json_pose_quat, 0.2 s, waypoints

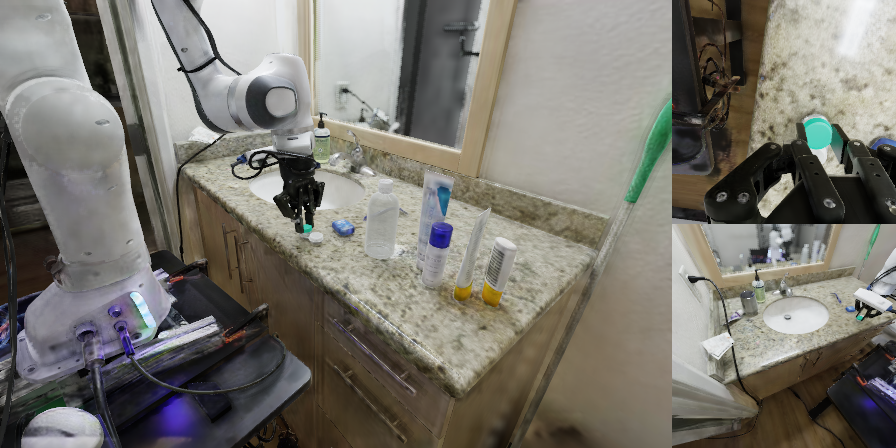R 363 -73 30, 1 -12 -99, 100 5 0, 29. Camera -94 -581 380, 66 60 -45, 68 -73 2
{"arm": {"position": [0.363, -0.073, 0.030], "rotation": [0.047, 0.687, 0.724, -0.042], "gripper": 0.029}}

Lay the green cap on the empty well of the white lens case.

{"arm": {"position": [0.364, -0.076, 0.024], "rotation": [0.046, 0.688, 0.723, -0.042], "gripper": 0.000}}
